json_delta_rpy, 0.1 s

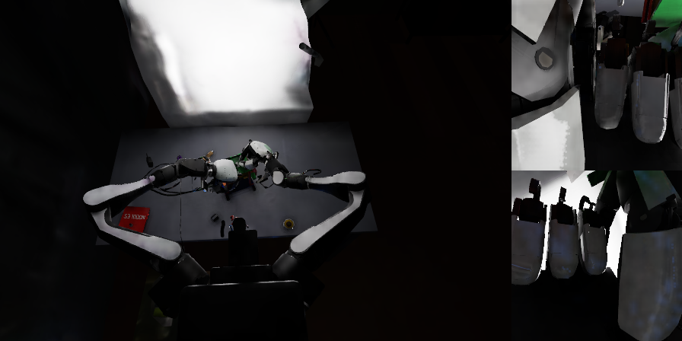R 455 -3 144, 3 97 -25, -100 3 0, 0, tips 40 85 66, 40 60 72, 24 76 9, 40 74 -4, 55 73 -17. L 330 57 126, -57 -18 -80, 34 -94 -4, 9, tips 33 -88 69, 32 -52 72, 19 -71 12, 33 -72 -1, 47 -71 -13. Camera -169 -33 1194, 48 -3 -88, -4 -100 1

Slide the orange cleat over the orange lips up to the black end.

{"right": {"position": {"x": -0.1, "y": -0.4, "z": 0.2}}, "left": {"position": {"x": -4.5, "y": -1.6, "z": 0.8}, "rotation": {"roll": -0.3, "pitch": 0.7, "yaw": -0.1}, "grip": 0.00}}
